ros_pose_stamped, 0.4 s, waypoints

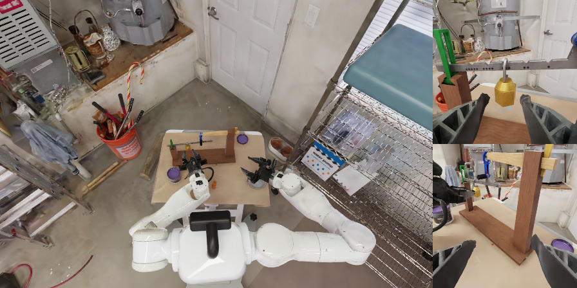R 415 -183 198, 63 68 -38, 74 -67 3, 66. L 508 110 142, 93 27 -26, 27 -96 -1, 43. Camera -99 3 1283, 50 -3 -86, -3 -100 2
right_pose: {position: {x: 0.4153, y: -0.1829, z: 0.1977}, orientation: {x: -0.756, y: -0.347, z: -0.513, w: 0.213}}
right_gripper: {position: 0.0656}
left_pose: {position: {x: 0.5078, y: 0.1095, z: 0.1419}, orientation: {x: -0.788, y: -0.108, z: -0.600, w: 0.086}}
left_gripper: {position: 0.0429}

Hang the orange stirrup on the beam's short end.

right_pose: {position: {x: 0.4028, y: -0.1523, z: 0.1617}, orientation: {x: -0.754, y: -0.411, z: -0.460, w: 0.226}}
right_gripper: {position: 0.0662}
left_pose: {position: {x: 0.4853, y: 0.1224, z: 0.1613}, orientation: {x: -0.794, y: -0.049, z: -0.605, w: 0.039}}
left_gripper: {position: 0.0440}
